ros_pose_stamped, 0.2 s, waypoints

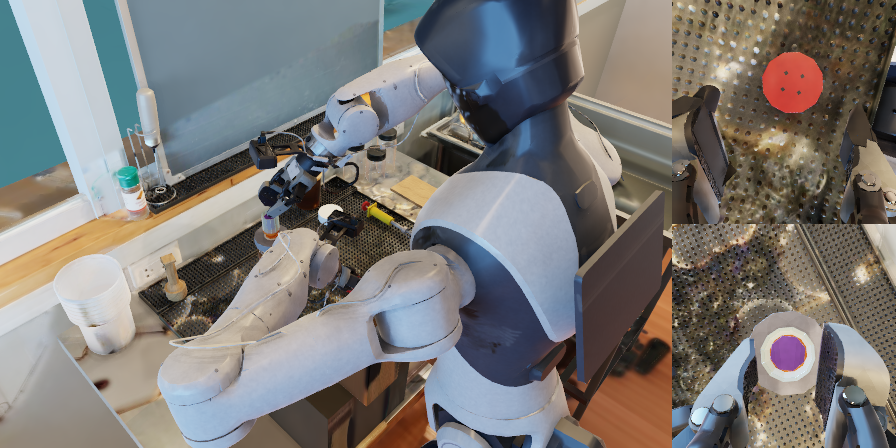R 427 147 209, 30 64 -70, 90 -43 0, 34. L 282 75 58, 18 -61 -77, -96 -26 -1, 66. Camera -282 681 903, 54 -55 -64, -71 -70 0
right_pose: {position: {x: 0.4272, y: 0.1472, z: 0.2087}, orientation: {x: -0.779, y: -0.494, z: -0.325, w: 0.207}}
right_gripper: {position: 0.0344}
left_pose: {position: {x: 0.2819, y: 0.0752, z: 0.0576}, orientation: {x: 0.746, y: -0.572, z: 0.274, w: 0.201}}
left_gripper: {position: 0.0657}

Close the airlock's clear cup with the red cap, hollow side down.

right_pose: {position: {x: 0.4277, y: 0.1467, z: 0.2096}, orientation: {x: -0.779, y: -0.495, z: -0.327, w: 0.203}}
right_gripper: {position: 0.0352}
left_pose: {position: {x: 0.2846, y: 0.0525, z: 0.0296}, orientation: {x: 0.754, y: -0.561, z: 0.276, w: 0.201}}
left_gripper: {position: 0.0113}
